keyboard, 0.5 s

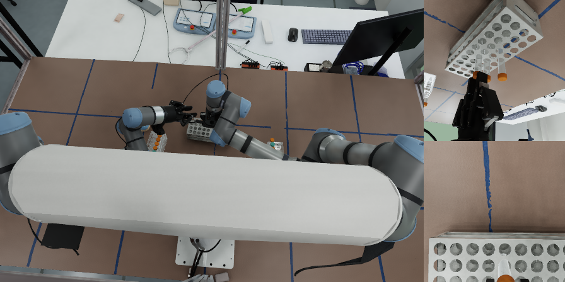R 10 1257 666, -3 100 -1, -99 -3 16, 29. L -90 1122 663, 72 55 42, -51 0 86, 36. Camera 1394, 0 91 42, 100 0 0

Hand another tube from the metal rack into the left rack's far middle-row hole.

R> f3 x1
